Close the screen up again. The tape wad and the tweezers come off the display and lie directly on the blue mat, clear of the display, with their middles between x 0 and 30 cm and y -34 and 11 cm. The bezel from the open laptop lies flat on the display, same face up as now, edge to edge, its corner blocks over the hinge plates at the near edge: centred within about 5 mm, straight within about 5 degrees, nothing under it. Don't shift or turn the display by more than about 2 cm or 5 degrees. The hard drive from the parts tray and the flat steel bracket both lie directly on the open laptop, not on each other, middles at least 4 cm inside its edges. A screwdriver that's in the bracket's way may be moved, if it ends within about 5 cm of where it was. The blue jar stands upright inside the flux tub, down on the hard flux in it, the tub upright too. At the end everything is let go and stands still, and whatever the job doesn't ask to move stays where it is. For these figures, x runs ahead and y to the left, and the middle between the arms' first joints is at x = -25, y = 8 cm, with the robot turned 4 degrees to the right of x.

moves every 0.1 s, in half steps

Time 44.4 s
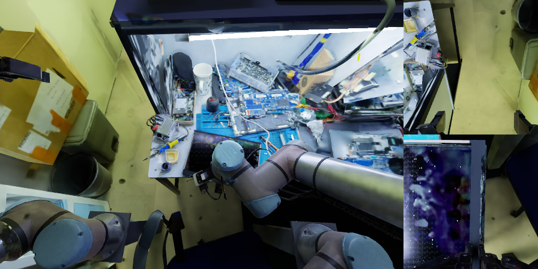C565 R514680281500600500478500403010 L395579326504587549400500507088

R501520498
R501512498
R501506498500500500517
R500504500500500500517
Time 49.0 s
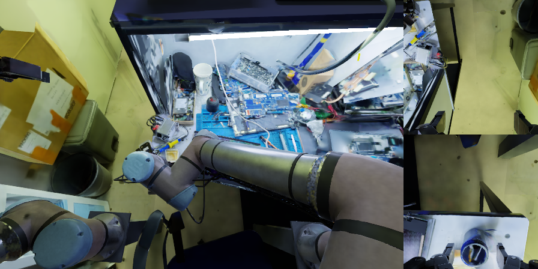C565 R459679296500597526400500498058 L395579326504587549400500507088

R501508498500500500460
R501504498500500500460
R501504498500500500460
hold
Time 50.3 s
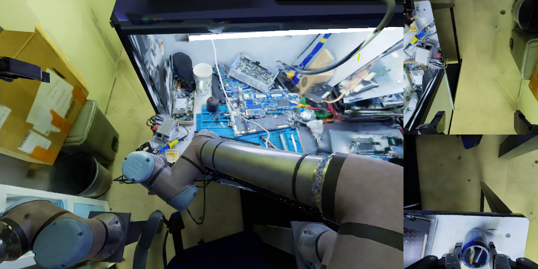C565 R459678296500597526400501498037 L395579326504587549400500507088

R496438503
R497456501
R497470501
R497480501
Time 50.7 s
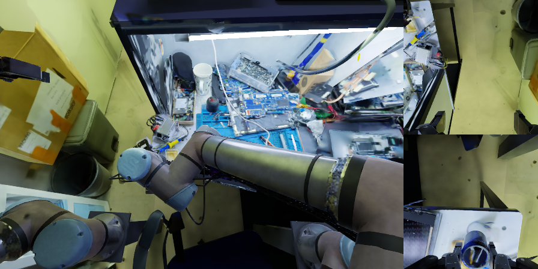C565 R459672296500597526400501498037 L395579326504587549400500507088

R497486501
R497490501
R497492501
R499496502
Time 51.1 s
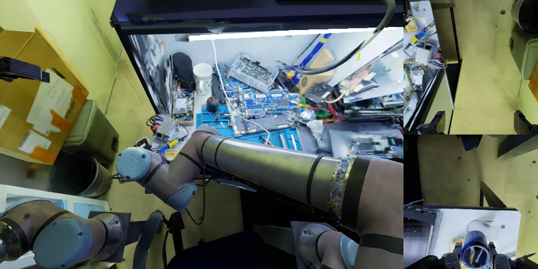C565 R459670296500597526400500498037 L395579326504587549400500507088

hold
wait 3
R502492505
R503484511
R512472533
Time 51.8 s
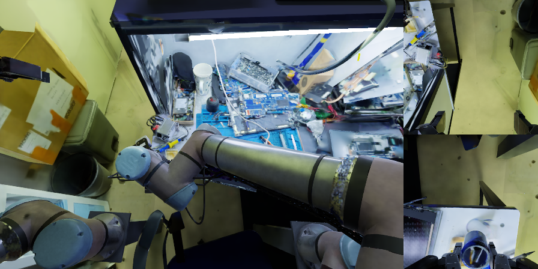C565 R459669296500597526400500498037 L395579326504587549400500507088

R520464553
R525474569
R528486577
R524500567
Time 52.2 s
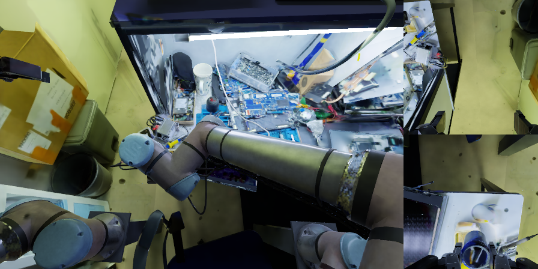C565 R461666303499597526400500498037 L395579326504587549400500507088

R518510552
R512512533
R508512520
R503508511
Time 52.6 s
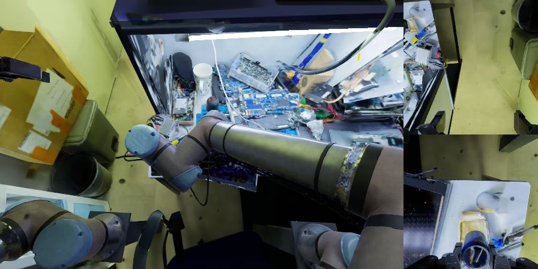C565 R463667308499597526400500498037 L395579326504587549400500507088

R502506505
R501506503
R502504501
hold
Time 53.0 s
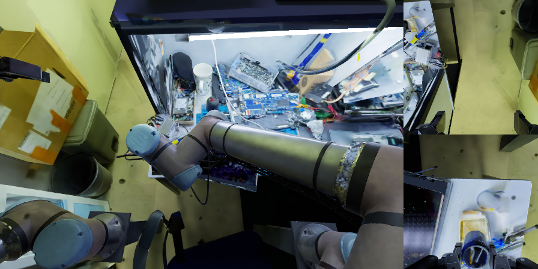C565 R463667309500597526400500498037 L395579326504587549400500507088

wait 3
R501510498
R501520498
R501532498
R501540498
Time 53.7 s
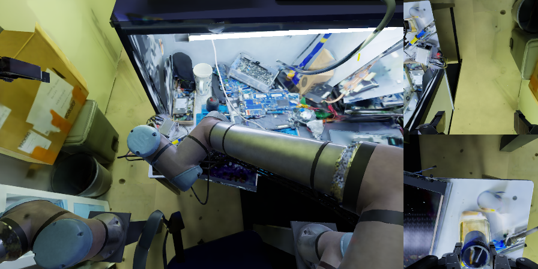C565 R463669309500597526400500498037 L395579326504587549400500507088

R501542498
R501542498
R501534498
R501528498
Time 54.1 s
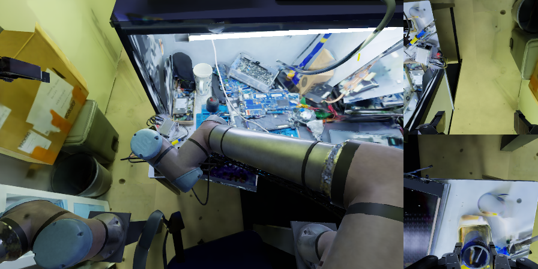C565 R464674309500597526400500498037 L395579326504587549400500507088

R500518500
R500510500
R500506500500500500518
R500502500500500500518
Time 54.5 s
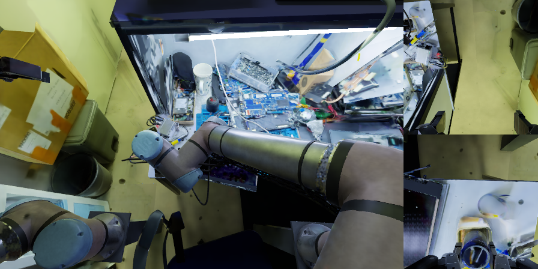C565 R463676309500597526400500498037 L395579326504587549400500507088

R501502498500500500518
R501502498500500500518
R501500498500500500518
hold
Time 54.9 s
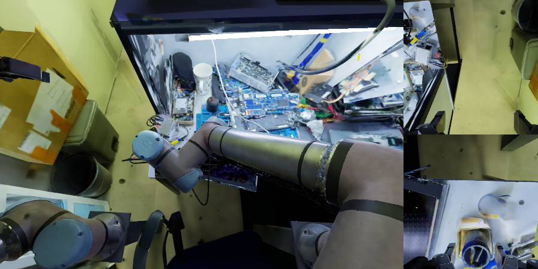C565 R464676309500597526400500498055 L395579326504587549400500507088

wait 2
R498486499
R500472500
R502446514
R503420529504500502500
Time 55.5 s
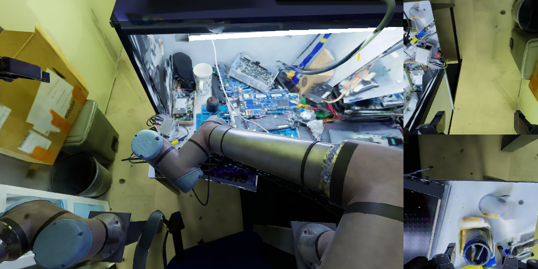C565 R464674309500597526400500498055 L395579326504587549400500507088

R511424574513502500508
R520436614524502501508
R529456657534504500516
R533472688542504502516
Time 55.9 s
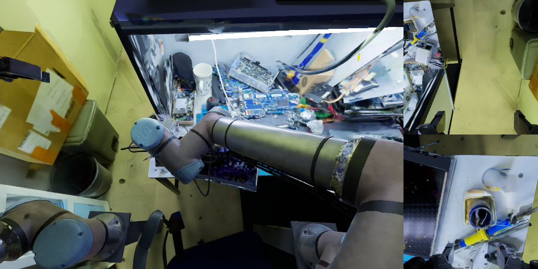C565 R466666320500594534400500499061 L395579326504587549400500507088

R536486701543504500517
R538494705543504500514
R530506682536504501511
R521518660527502500508
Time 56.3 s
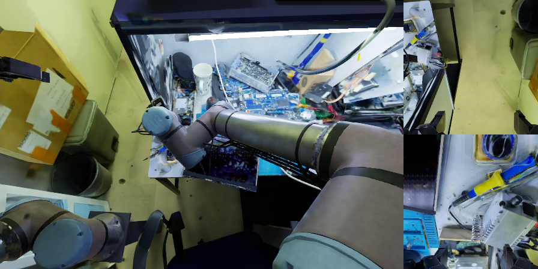C565 R469665341500588548400500500074 L395579326504587549400500507088

R512522621518502500500
R504524588510502498500
R502518557
R500510534
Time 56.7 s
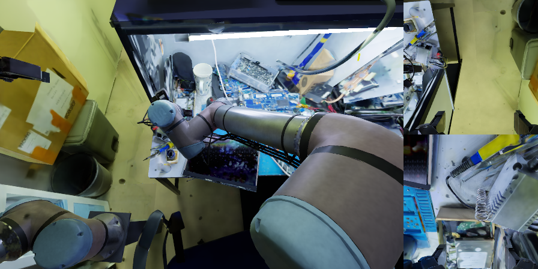C565 R471668355501584554400500501078 L395579326504587549400500507088

R499506520
R499502511
R499500506
R500500504
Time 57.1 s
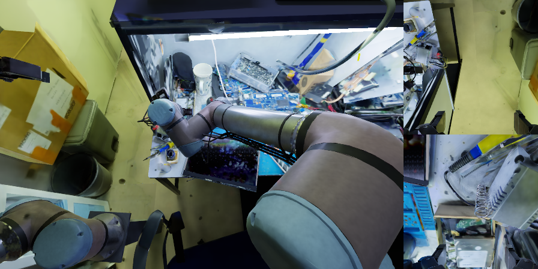C565 R470668357501584554400500501078 L395579326504587549400500507088

hold
hold
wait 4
R502512505
R502524510500498500500
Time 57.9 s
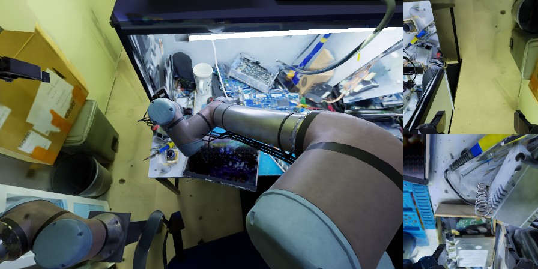C565 R471669358501584554400501501078 L395579326504587549400500507088

R502538517
R501548523499496502500
R501550525
R500546527
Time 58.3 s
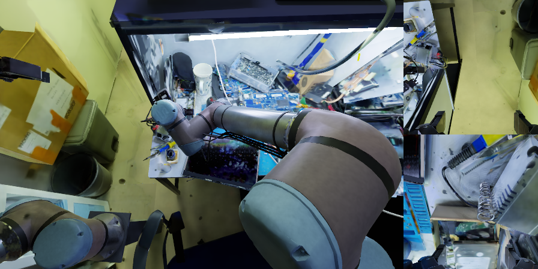C565 R471673360501584554400500500078 L395579326504587549400500507088

R500538522
R500528518
R498518512
R498510508
